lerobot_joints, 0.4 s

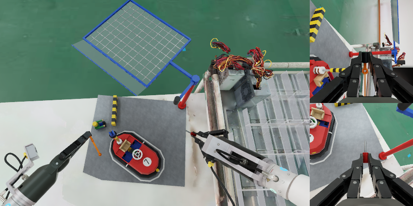R joints 117 -37 -93 82 -77 -44 43, 568 -137 279, 49 50 -72, 86 -42 29, 9. L joints -50 38 44 -65 7 36 -45, 562 243 241, 80 -53 -26, 10 -31 94, 12. Camera 447 23 918, 34 -3 -94, 3 -100 4
{"right_j1.pos": 117.2, "right_j2.pos": -36.6, "right_j3.pos": -93.0, "right_j4.pos": 81.9, "right_j5.pos": -76.8, "right_j6.pos": -44.4, "right_j7.pos": 43.0, "right_grip.pos": 9, "left_j1.pos": -49.9, "left_j2.pos": 37.8, "left_j3.pos": 44.0, "left_j4.pos": -64.5, "left_j5.pos": 7.2, "left_j6.pos": 35.7, "left_j7.pos": -44.6, "left_grip.pos": 12}

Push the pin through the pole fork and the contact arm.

{"right_j1.pos": 113.4, "right_j2.pos": -40.3, "right_j3.pos": -89.8, "right_j4.pos": 81.5, "right_j5.pos": -74.0, "right_j6.pos": -41.6, "right_j7.pos": 31.0, "right_grip.pos": 0, "left_j1.pos": -50.0, "left_j2.pos": 47.1, "left_j3.pos": 41.0, "left_j4.pos": -55.9, "left_j5.pos": 3.3, "left_j6.pos": 45.6, "left_j7.pos": -43.7, "left_grip.pos": 0}
